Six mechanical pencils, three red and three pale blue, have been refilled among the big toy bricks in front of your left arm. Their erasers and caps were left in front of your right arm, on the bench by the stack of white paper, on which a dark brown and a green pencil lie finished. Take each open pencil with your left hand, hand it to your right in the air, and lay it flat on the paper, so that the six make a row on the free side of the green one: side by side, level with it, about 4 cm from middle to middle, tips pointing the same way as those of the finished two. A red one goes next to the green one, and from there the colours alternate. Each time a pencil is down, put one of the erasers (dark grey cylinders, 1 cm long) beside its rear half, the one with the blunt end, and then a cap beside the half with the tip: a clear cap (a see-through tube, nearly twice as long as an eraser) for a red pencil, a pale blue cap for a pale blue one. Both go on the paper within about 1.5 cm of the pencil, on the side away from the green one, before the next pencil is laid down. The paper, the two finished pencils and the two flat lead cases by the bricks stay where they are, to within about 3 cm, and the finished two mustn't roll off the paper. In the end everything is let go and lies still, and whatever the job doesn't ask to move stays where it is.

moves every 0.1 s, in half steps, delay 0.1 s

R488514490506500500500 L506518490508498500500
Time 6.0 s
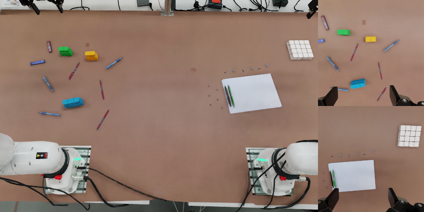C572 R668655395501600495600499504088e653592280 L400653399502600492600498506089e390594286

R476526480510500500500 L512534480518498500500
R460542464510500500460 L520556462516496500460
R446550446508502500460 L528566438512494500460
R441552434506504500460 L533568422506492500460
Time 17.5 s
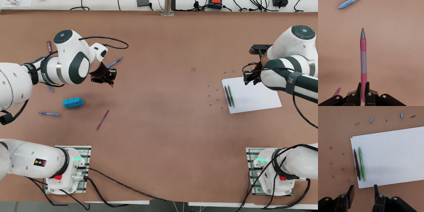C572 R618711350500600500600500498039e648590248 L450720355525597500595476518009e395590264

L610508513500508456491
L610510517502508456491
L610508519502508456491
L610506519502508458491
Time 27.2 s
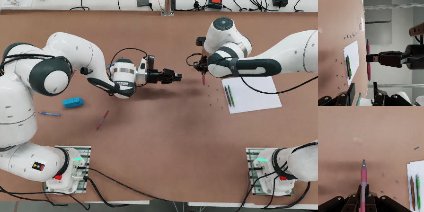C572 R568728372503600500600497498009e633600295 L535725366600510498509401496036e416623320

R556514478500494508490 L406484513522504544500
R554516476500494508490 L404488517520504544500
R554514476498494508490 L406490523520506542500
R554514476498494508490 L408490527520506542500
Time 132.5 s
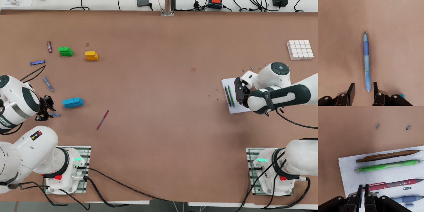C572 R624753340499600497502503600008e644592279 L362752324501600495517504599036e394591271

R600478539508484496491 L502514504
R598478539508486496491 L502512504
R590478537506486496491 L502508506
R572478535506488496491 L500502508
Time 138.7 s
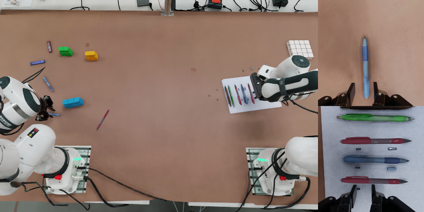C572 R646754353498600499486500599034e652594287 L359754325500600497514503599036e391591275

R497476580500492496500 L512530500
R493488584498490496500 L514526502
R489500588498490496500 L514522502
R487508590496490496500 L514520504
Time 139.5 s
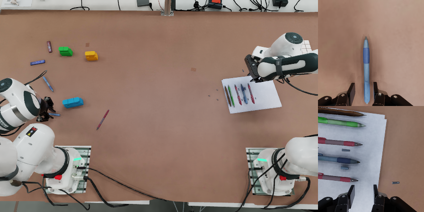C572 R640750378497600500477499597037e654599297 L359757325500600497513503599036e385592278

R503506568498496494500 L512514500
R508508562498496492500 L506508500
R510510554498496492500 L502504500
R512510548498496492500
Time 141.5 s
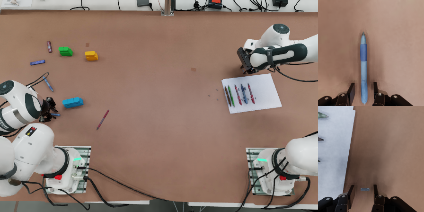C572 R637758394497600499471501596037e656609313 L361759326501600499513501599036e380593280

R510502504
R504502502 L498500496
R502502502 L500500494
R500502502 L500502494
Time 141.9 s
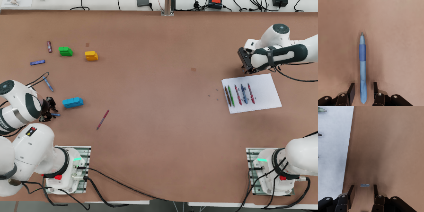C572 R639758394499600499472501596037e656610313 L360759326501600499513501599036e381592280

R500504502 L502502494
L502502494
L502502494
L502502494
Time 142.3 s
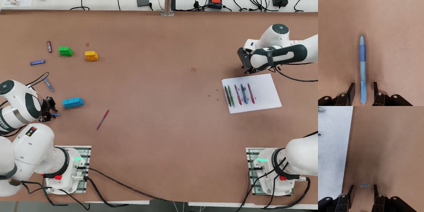C572 R639759395499600499472501596037e656610313 L360759326501600499513501599036e381592280

L502502494
L502502494
L502502494
L502502494
L502502496
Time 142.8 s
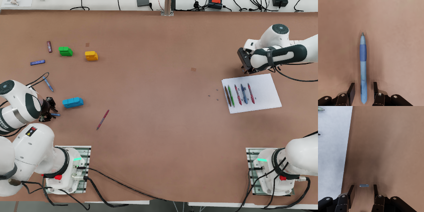C572 R639759395499600499472501596037e656610313 L360759326501600499513501599036e381592280

L500502496
hold
hold
hold
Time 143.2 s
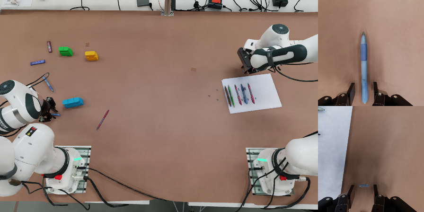C572 R639759395499600499472501596037e656610313 L361759326501600498513502599036e381592280

hold
R500500498500500500462 L500500498500500500464
R500500498500500500462 L500500500500500500464
R500500498500500500463 L500500500500500500464
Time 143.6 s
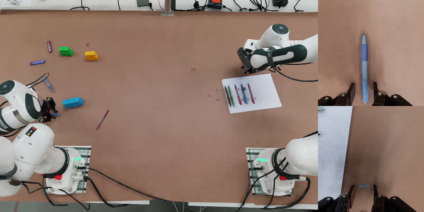C572 R639759395499600499472500596027e656610313 L361759325501600498513502599028e381592280

R500500498500500500482 L500500500500500500480
R500500498500500500484 L502500500500500500490
R500500498500500500484 L502500500500500500490
R500500498500500500484 L502500500500500500490
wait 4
R500478498 L502478500498500498490
R500456498 L502456500496500498490
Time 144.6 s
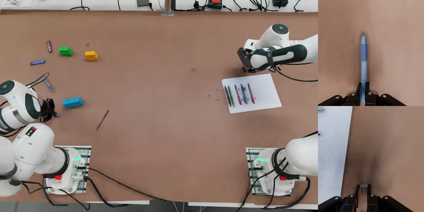C572 R639759395499600499472501596016e656610313 L360759325501600498512502599010e382592279

R506444478500504498490 L502426502e639490423
R512434454500508498490 L498400514498504502490
R519442422498512500490 L492380526504508506490
R525454394498514500490 L490372530508510506490
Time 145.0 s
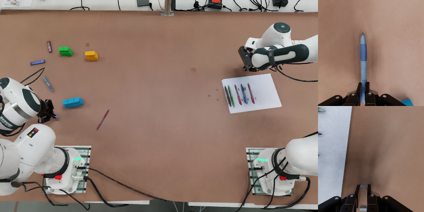C572 R640755394500600501473499596016e655608310 L362753321504600492511508599010e395591273

R527466382498516502490 L496372536514514504490
R525472380498518502490 L504376538516520502490
R525476382500518504490 L522382542518524502490
R523478386500516504490 L536386546520524500490e591560373
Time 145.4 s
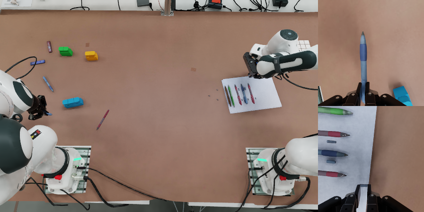C572 R644753381501600499479501598016e655602302 L360738321500600491516508598010e415595255

R517478414500512502490 L534414546518520500490
R515482428500510502490 L542424548518520494490
R510486442502510502490 L548436550516518490490
R506488454502510502490 L546446550514516488490
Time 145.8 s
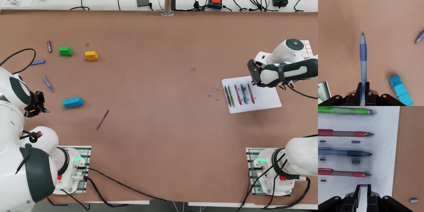C572 R646753369501600499484501599016e654598296 L364728322498600494523507597010e426602242

R504496466502508502490 L548450556514516486490
R502498478500506502490 L550452558514516484490
R502498486 L548452560514514484490
R502500490 L548454560514514484490e496502488
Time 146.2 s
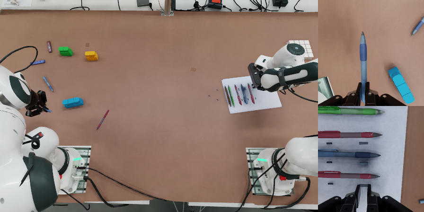C572 R646755366501600499486501599016e654597295 L368725322501600493528506596010e427603238

R502502492 L544456560516512486490e498504490
R502504492 L540456558516512486490
R502508492 L538458556514512488490
R500510492 L538460554514512490490
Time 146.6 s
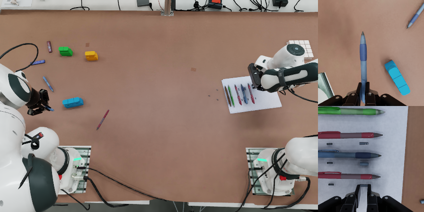C572 R646755365500600499487501599016e654597295 L371724323505600494530505595010e426603237

R502510494 L534460554514510492490
R502508494 L530462554514510492490
R502506496 L526462552514508492490
R502504496 L524462552514508492490e506506496
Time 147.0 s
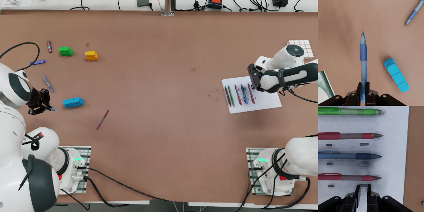C572 R646756365500600499488501599016e654598295 L373724323506600494531504595010e426604237

R504504496 L524464552514508492490e508506496
R504504496 L522464552514508494490
R502504496 L514468542512506496490
R502504496 L508478526508504498490
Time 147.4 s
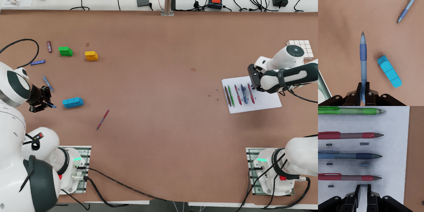C572 R646756365500600499488501599016e655598296 L375721327508600497533500594010e427604237

R500504498 L502490512
hold
R500502500 L498504498
R498502500 L498504496
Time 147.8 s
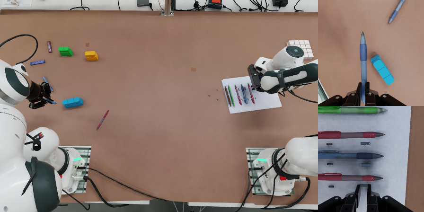C572 R646757364500600499488501599016e655598296 L376719330509600500535497594010e428605236

L498504496e510504510
L498504496e510504508
L496504498
hold
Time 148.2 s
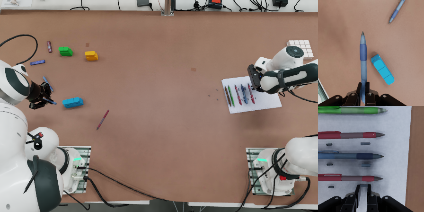C572 R646757364500600499488501599016e655598296 L376719330509600500534497594010e428605237

hold
hold
hold
R500500500500500500514
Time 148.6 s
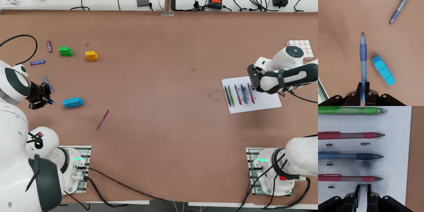C572 R646757364500600499488501599016e655598296 L375719330509600500534497594010e429605237

R500500500500500500507
R500500500500500500507
hold
hold
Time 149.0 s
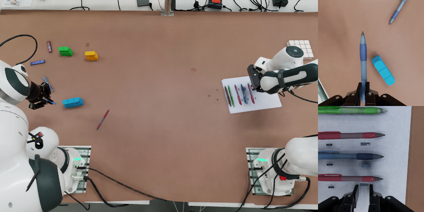C572 R646757364500600499488501599023e655598296 L375719330509600500534497594010e429605237

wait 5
R500492500 L520498502500504496490
R498484500 L538496504500508492490
R494470502 L564498507500514486490
R488458502500502500500 L584498511502518480490
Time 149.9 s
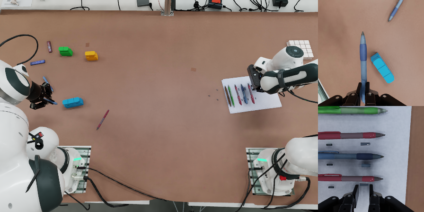C572 R646757364500600499488501599023e655598296 L378719330511599500536496593010e428605236

R478448502500510500517 L596498515502520478490
R470440502500520500517 L600500519502520476490
R462438500500526500516 L602502521502520474490
R456440500498528500500 L602504523502522472490
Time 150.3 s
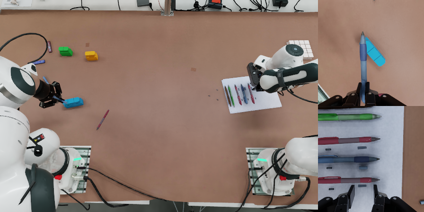C572 R644754365500600500493500600039e653597294 L391719332521598501544490589010e426605233

R452446498498528500500 L604508523500522472490
R450450498498528500500 L606512525500520470490
R450454500498528502500 L606514527500520470490
R450456500498528502500 L606516527500520470490
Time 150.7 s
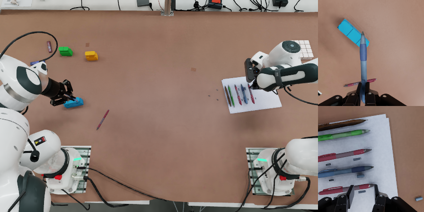C572 R638749366501600501506499600040e650595290 L405718334532595502552480583010e422603231

R450458500498528502500 L604516529500520472490
R450458500498528502500 L602518531500520472490
R448456500498528502500 L602518531502518472490
R448456500496528502500 L602520531502518472490e443456590
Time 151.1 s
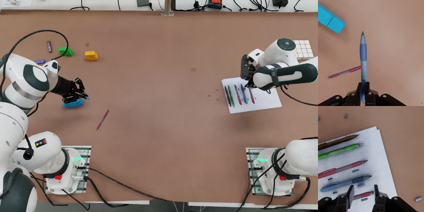C572 R631746367501600501519499598040e648594288 L420718337545589502557470576010e416599235

R448456500496528502500 L602522529502518474490
R448456500498528502500 L602522529502516474490
R448456498498528502500 L602522531504516474490
R446456498498528502500 L602522529504516474490
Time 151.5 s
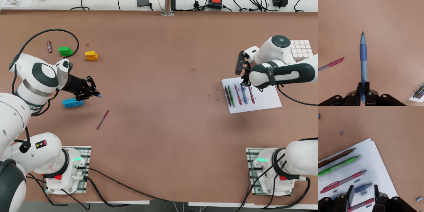C572 R624743368501600501532499595040e647594287 L435719340556583501560459568010e412596242

R446456496496528502500 L602524529504516474490
R446454498496528502500 L602524529504516474490
R448454498496528502500 L602526529504514474490
R448456498498528502500 L602526529504514472490
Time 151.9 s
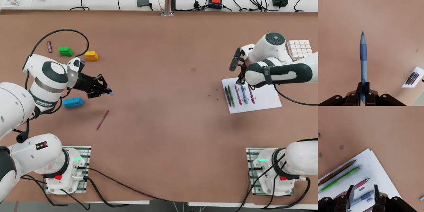C572 R617740368501600501545499589040e645594286 L449719343566575501560447559010e407593251

R446456496498528504500 L602528529504512472490
R446456496498528504500 L602528529504512474490
R446456496496528502500 L602530529504512474490
R446454496496528502500 L602530529506512474490
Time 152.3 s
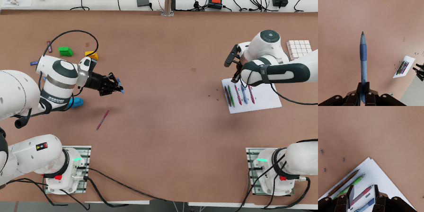C572 R611737369501600502557498582040e644594285 L463719347575566500557435550010e403591262

R446454496496528502500 L602530529506510474490
R446456496496528502500 L602532529506510474490
R446458496496528502500 L602534527506508474490
R446458496496528504500 L604534527506508476490
